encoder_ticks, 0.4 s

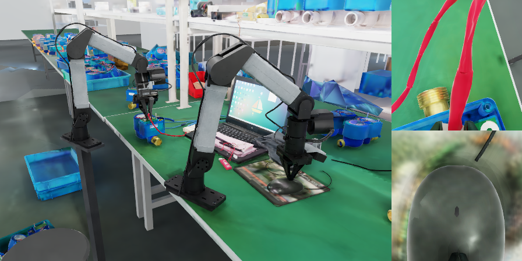R joints -44 101 65 -53 0 -9, 220 -523 49, 1 -1 -100, -58 -81 0, 0. L joints -31 91 63 -61 41 91, 179 77 127, -33 -57 -75, -86 52 -2, 12. Camera -626 -832 544, 72 59 -37, 64 -77 0
1546,3192,2783,1444,2047,1951,0,1701,3086,2762,1355,2520,3083,12

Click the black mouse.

1546,3168,2833,1387,2046,1951,0,1700,3091,2764,1350,2516,3087,0
